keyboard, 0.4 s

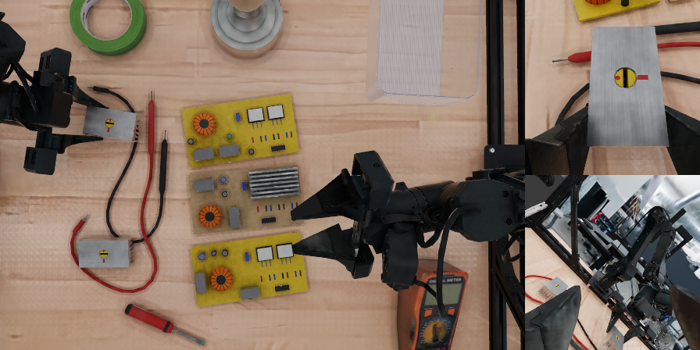R 63 488 -52, -98 -6 -17, -8 -72 69, 62. L -240 667 104, 70 71 -9, -16 3 -99, 44. Camera 704, 4 100 3, 100 -4 0

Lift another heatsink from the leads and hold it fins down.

R> f1 i31 e1 j5 L> d21 r34 s21 q3 j2 x44
